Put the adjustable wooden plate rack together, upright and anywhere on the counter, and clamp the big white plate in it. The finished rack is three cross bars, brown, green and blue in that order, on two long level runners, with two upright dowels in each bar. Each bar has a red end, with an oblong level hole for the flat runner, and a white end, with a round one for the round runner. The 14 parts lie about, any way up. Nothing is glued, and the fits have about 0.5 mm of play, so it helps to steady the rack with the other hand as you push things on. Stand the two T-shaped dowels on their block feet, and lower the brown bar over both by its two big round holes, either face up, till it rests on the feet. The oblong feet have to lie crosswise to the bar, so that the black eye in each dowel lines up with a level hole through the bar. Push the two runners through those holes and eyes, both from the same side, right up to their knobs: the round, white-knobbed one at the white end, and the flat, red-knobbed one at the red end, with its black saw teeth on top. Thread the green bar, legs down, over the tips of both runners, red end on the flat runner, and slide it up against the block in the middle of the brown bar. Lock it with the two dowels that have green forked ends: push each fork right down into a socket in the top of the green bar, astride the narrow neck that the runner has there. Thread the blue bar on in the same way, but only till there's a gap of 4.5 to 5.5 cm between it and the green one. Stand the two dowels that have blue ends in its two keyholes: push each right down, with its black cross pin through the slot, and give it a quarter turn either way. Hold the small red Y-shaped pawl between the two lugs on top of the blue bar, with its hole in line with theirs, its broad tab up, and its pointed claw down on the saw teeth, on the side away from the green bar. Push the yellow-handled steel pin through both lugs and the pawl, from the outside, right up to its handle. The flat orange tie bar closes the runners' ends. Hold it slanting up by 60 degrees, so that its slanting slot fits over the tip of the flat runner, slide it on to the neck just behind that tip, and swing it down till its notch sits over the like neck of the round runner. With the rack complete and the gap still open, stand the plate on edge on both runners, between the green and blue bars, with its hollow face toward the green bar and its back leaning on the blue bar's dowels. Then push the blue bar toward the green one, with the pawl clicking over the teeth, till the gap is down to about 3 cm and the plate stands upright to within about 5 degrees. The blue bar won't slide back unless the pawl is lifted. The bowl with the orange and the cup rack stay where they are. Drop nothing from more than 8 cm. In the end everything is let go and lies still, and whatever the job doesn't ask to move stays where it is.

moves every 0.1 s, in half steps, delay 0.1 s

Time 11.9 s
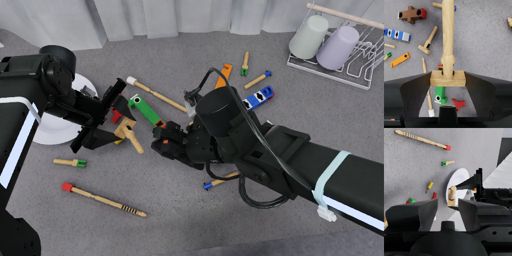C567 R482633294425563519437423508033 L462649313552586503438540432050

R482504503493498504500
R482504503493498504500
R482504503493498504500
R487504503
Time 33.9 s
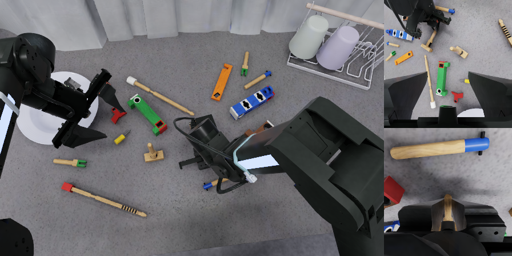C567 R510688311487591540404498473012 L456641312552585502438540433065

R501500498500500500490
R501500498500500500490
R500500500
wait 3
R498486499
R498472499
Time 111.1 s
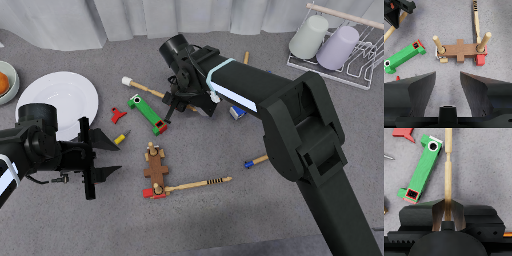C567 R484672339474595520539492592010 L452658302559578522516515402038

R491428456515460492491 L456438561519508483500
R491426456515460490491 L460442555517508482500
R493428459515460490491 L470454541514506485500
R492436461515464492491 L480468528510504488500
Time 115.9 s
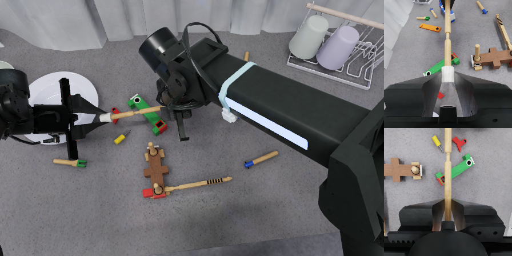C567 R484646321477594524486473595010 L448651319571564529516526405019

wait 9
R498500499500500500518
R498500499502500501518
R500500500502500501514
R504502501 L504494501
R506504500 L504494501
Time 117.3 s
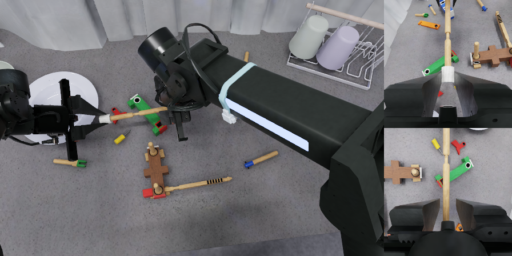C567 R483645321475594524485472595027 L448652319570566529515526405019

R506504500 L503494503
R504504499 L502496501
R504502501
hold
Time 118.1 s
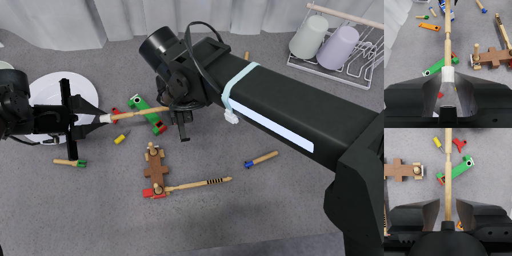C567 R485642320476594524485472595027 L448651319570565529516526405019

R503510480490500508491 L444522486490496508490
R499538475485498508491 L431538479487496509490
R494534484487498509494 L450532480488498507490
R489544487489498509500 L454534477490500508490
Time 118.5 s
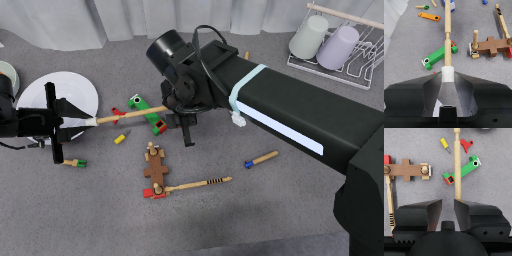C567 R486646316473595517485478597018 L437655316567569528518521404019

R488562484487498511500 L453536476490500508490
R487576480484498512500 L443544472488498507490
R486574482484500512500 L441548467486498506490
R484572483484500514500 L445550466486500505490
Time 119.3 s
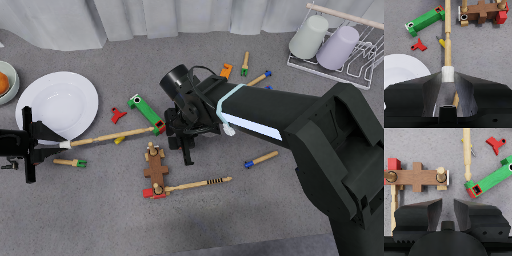C567 R483672309463593500485494599018 L419670306564575520519510402019

R485548486491500510500 L468550466487502503490
R484534491494500507500 L479544469489504501490
R485528494495500505500 L485540473491504502490
R486524492495500505500 L486534475491502502490
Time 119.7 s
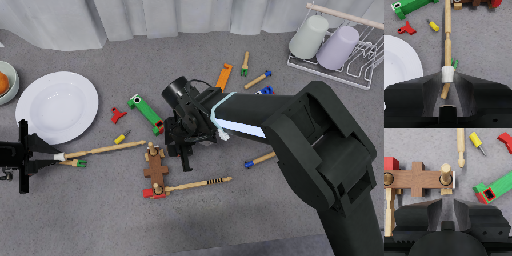C567 R482679308460591496485498599018 L414677302563576515518505402019

R488514492 L490522483493502502490
R487510494 L496522484494502500490
R489508495 L498522485494502500490
R489508495 L498524485494502500490
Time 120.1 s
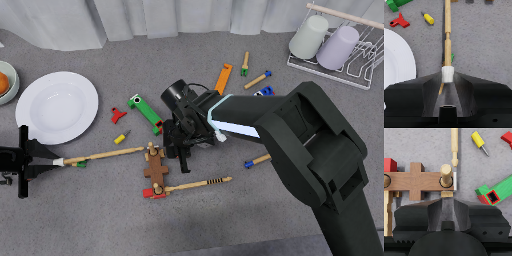C567 R481681307459591495485498599018 L413680300563576514517504402019

R489508495 L496522484494502500490
R487508494 L496522484494502500490
R490508493 L495520486494502500490
R489506495 L497514489
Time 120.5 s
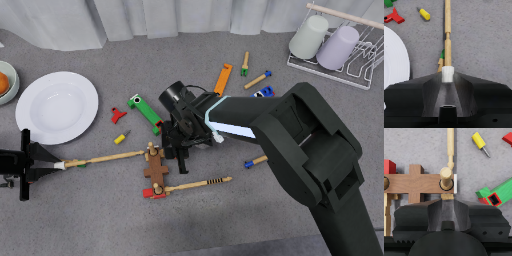C567 R480682307459591495485498599018 L413683299563577512516502401019

R489506495 L499508489
R491504495 L501506490
R495504496 L500506492
R497504497 L500506492
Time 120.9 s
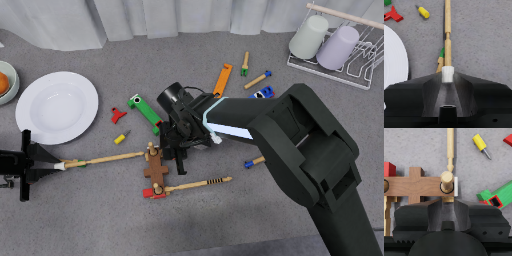C567 R479682307458591495485498599018 L412683299563577512516502401019

R497504495 L501506490
R497504495 L500506492
R497502497 L500504494
R497502497 L501504496
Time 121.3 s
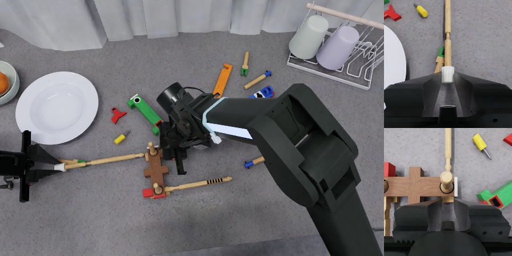C567 R479683307458591495485499599018 L412684298563577511516501401019

hold
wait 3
L504500501
L508500502
L512500503
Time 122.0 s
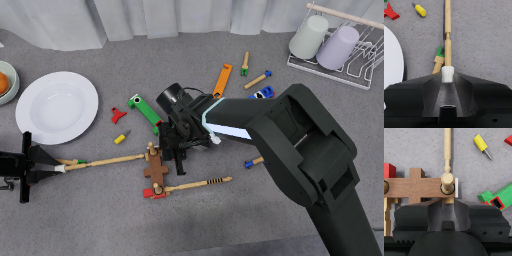C567 R478683306458591494485499599018 L413685297563577510516500401019

L511498505504500501490
L506494508
L499492510
L499492510
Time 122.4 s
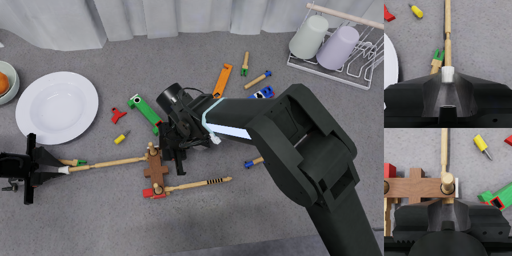C567 R478683306458591494485499599018 L415685297563577510515500401019

L500492508
L500492508
L500492508
L500492506
L499496504
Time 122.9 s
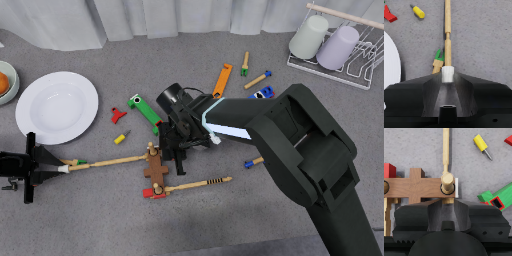C567 R478683306458591494485499599018 L415685298563577511515501401019

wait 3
L504498501
L509498505
L513498504
L515500504
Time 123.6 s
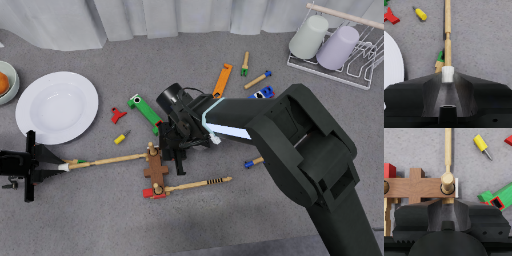C567 R478683306458591494485499599018 L416684298563577511516502401019

L508502500
hold
hold
hold
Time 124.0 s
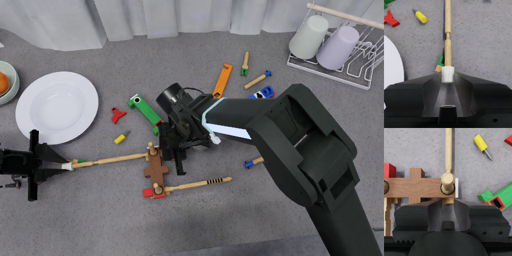C567 R478683306458591494485499599018 L417684299563577511516501401019

hold
L502500499
L506500500502500501490
L510500501
L513500504
L515502504
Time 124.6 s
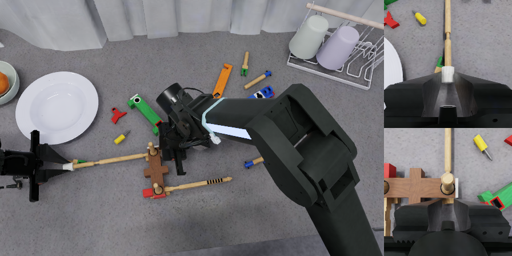C567 R478683306458591494485499599018 L418684299563577512516502401019

L517502505
L515502504
L515500504
L513500504
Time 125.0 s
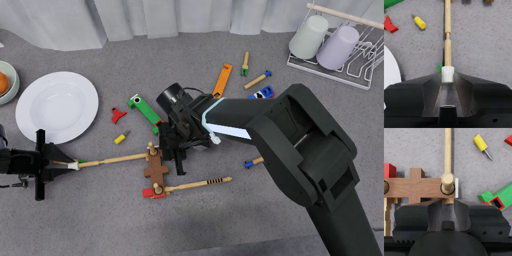C567 R478683306458591494485499599018 L421684299563577512516502401019

L516500502
L516502502
L517502505
L517502505
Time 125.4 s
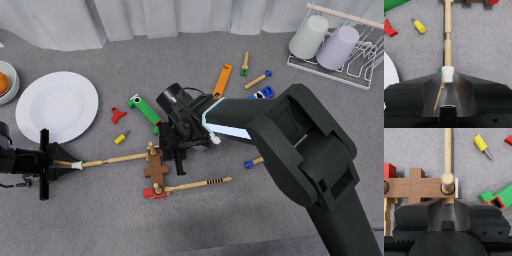C567 R478683306458591494485499599018 L424684300563577512516502401020

L513500504
L513500504
L515500504
L516502502
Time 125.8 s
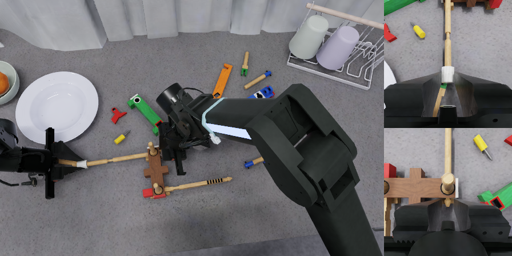C567 R478683306458591494485499599018 L427684300563577512516502401020

L516502502
L515502504
L515502504
L516500502
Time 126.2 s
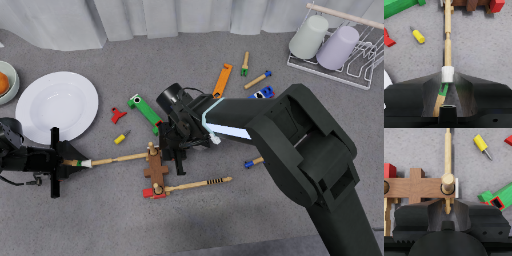C567 R478683306458591494485499599018 L430684301563577512516502401020

L514500502
L513502504
L513502504
L516502502
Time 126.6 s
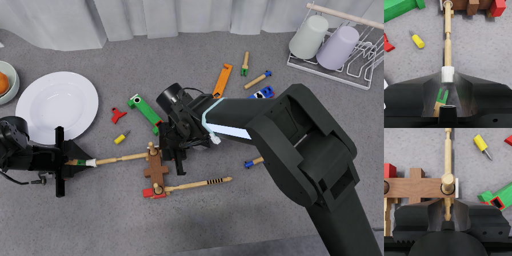C567 R478683306458591494485499599018 L433684301563577512516502401020

L516502502
L515500504
L513502504
L513502504
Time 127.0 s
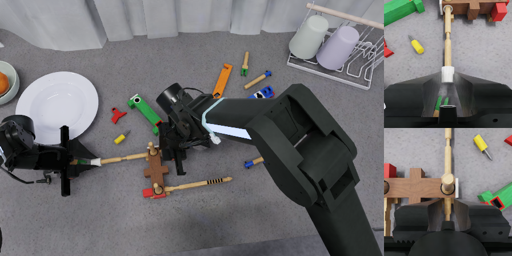C567 R478683306458591494485499599018 L436684302563577512516502401020

L514502502
L516502502
L515502504
L513502504
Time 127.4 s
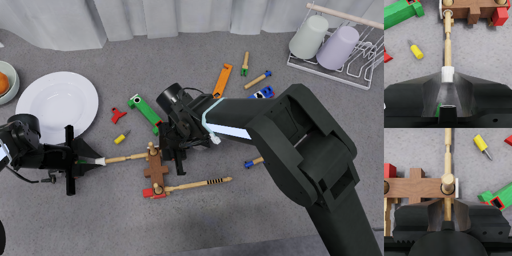C567 R478683306458591494485499599018 L438684302563577512516502401020

L513500504
L513500504
L514502502
L514502502
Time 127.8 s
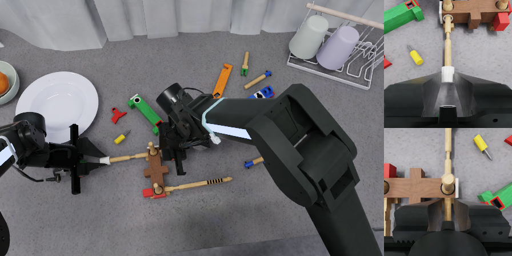C567 R478683306458591494485499599018 L441684303563577512516502401020

L513502504
L513502504
L513502504
L513502504
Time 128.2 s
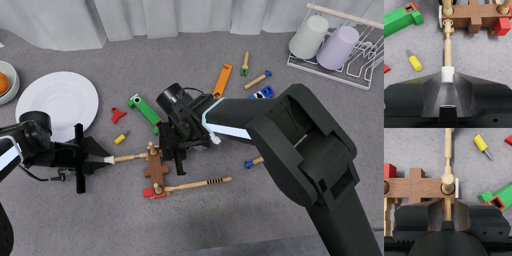C567 R478683306458591494485499599018 L444684303563577512516502401020

L514502502
L513502504
L513502504
L514502502
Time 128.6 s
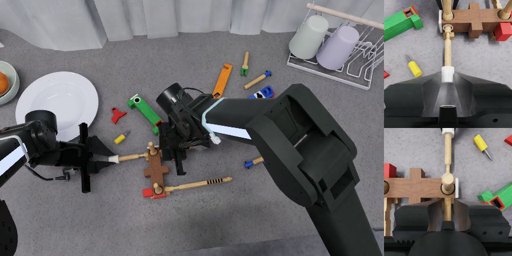C567 R478683306458591494485499599018 L447684304563577512516502401020

L513502504502500501490
L513502504
L513502504
L515502504
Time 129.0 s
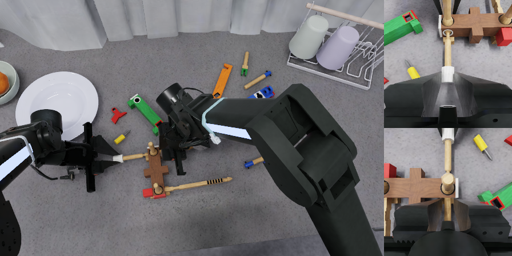C567 R478683306458591494485499599018 L450684304563577512516503401020

L515500504
L516500502
L513502504
L513502504
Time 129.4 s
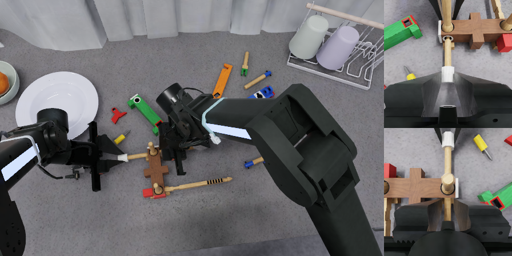C567 R478683306458591494485499599018 L453684305563577512516503401020

L513502504
L514502502
L515502504
L513502504
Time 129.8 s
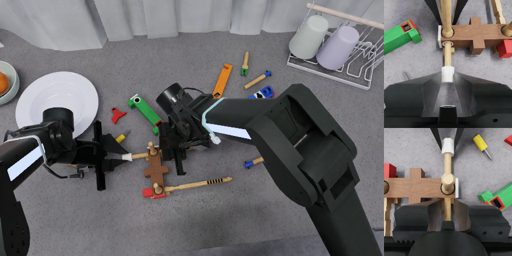C567 R478683306458591494485499599018 L455684305563576512516503401020

L513502504
L513502504
L513502504
L513502504
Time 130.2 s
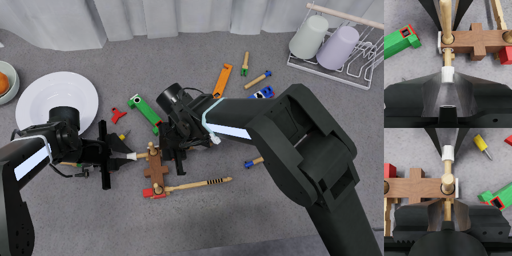C567 R478683306458591494485499599018 L458684306563576512516503401020

L513502504
L513502504
L513502504
L513502504
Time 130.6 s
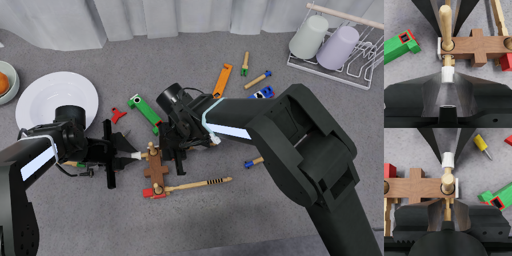C567 R478683306458591494485499599018 L461684306563576512516503401020

L513502504
L513502504
L513502504
L513502504
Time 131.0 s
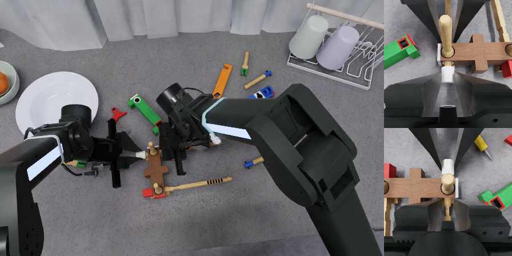C567 R478683306458591494485499599018 L464684307563576512516503401020

L513502504
L510502503
L510502503
L508502502
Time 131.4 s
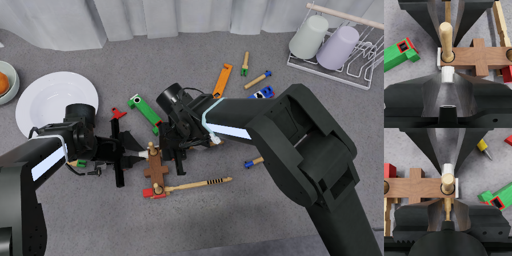C567 R478683306458591495485499599018 L465684307563577512516502401020

L508502502
L506502502
L506502502
L506502502
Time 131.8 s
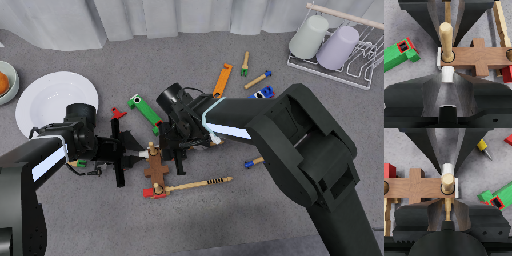C567 R478683307458591495485499599018 L465684307562577512516502401020

L506502502
L504502501
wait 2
R506488500 L502502501500500500517
R516478502 L502502501500500500517
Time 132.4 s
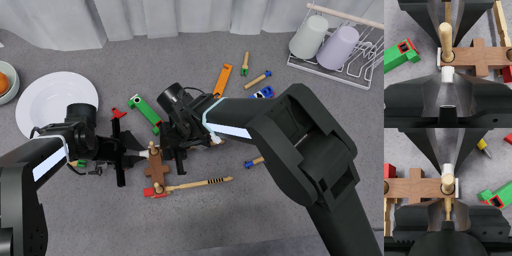C567 R479683307458591495485499599018 L466684307562577513516503401021

R538466506500498500500 L502502501500500500514
R560458517 L493502496
R577464521504498495500 L485494494
R584472519504496495500 L481486495
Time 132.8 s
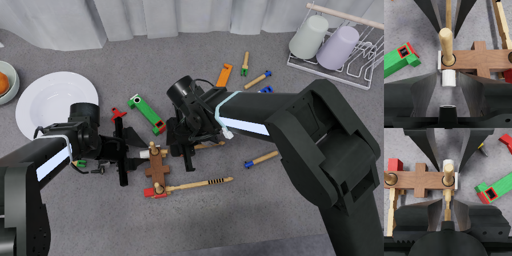C567 R486676308457590494484499599018 L467684307563577513516503401035

R577478513504494495500 L481480495
R577480513505494495500 L482472499501502502500
R579478514505494495500 L481468501503504505500
R583478515505496495500 L479466502505506505500
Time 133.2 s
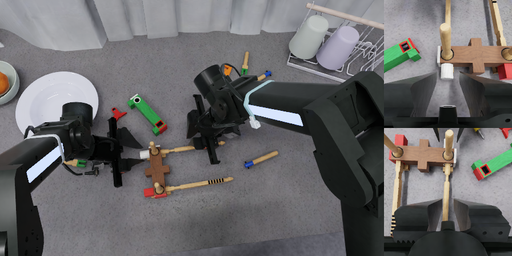C567 R500672311458590495481497598018 L464680307562577512516502401035

R585478515504496495500 L481468507505510512515
R583480515504494495500 L487472511506512516515
R584480513504494495500 L491474510505514518508
R584480511504494495500 L494478513507516521500
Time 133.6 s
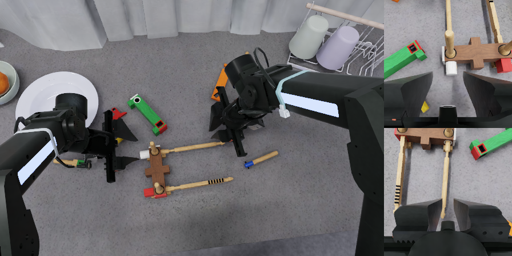C567 R514668314458591496478495598018 L462675308558581510510506401049

R584478511504494495500 L496484515506518522500
R584480511504494495500 L500484516508518523500
R585480509504494495500 L502490517508520525500
R583478508504492495500 L501494519507522527500
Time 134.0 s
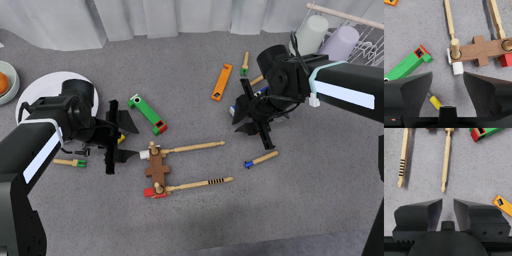C567 R528664317459591497476493597018 L463672312548587508498511401049

R569480507504494495500 L498496516506518524500
R560482506504494495500 L498496516505520526500
R557484503502494494500 L498496522508524531500
R541488501 L501498527509528534500
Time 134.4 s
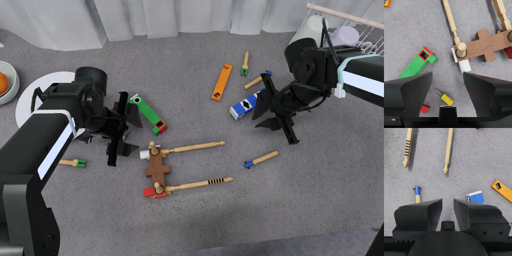C567 R539661319460591497473491596018 L463671317535593507483514402049

R523492498 L501500527509528534500
R509496498 L499502525509526536500
R508496500 L495502526511526536500
R509496498 L496504528511528536500
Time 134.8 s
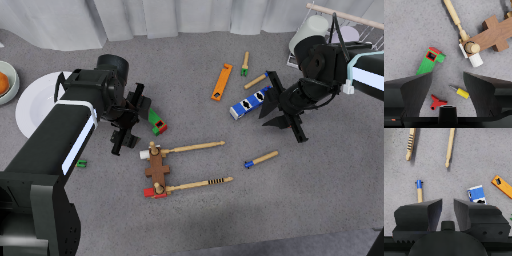C567 R541661319460591497472491595018 L466670322518598509464515408049

R509498498 L496506530511528536500
R509498498 L496508530509528536500
R506500500 L498510531509528536500
R504500499 L498512531511528536500
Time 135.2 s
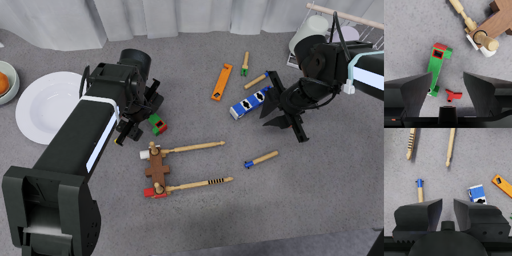C567 R541660319461592496472492595018 L467672328500599513446511417049

L496512528509526534500
L494506523508518525500
L492504521507514521500
L492504521507512519500
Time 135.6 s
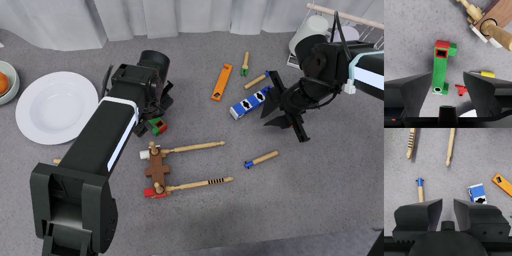C567 R542660319461592497472492596018 L468674331488598517434505425049

L495506519507512519500
L497504518508510517500
L497504518508510517500
L497506520506510516500
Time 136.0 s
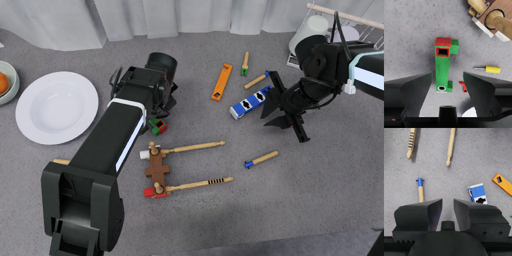C567 R542660319461592497472492596018 L469676333481596521429501430049

L493504517505508514500
L493500510504504509500
L492496508505502505500
L493496509
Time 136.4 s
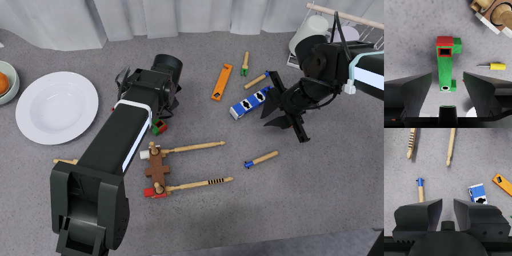C567 R542660319461592497472492595018 L469677334478595523427499432049

L494494507
L493490509
L494492507
L496494505
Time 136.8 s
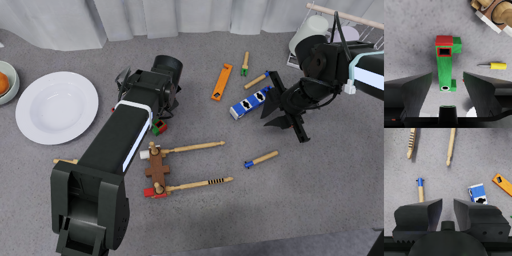C567 R542660319461592497471492595018 L468677335477594524426499433049

L497496503
hold
hold
hold
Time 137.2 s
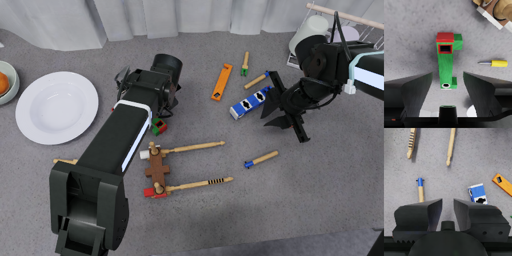C567 R542660319461592497471492595018 L468676335476594525426499432049

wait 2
L510504492
L520508489
L526514489
L528520489
L513526497
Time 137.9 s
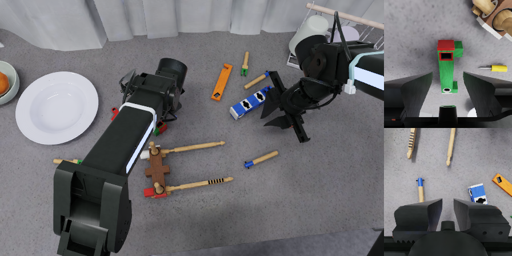C567 R542660319461592497471492595018 L472679333476594525425499434049

L503528503
L497526503
L497526503
L496522505
